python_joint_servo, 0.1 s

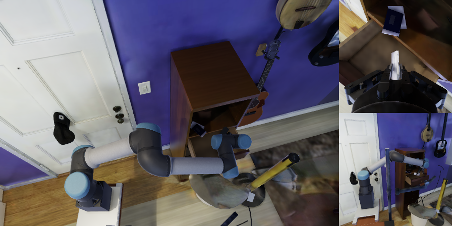R joints -265 -29 45 -95 -65 -142, 776 308 26, -22 40 -89, 61 77 20, 18. Camera 446 -258 1325, 1 51 -86, 100 -1 0
arm.servo_j([-4.623, -0.504, 0.794, -1.657, -1.137, -2.472])
arm.gripper.move(0.018)

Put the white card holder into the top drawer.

arm.servo_j([-4.612, -0.486, 0.821, -1.703, -1.135, -2.465])
arm.gripper.move(0.000)
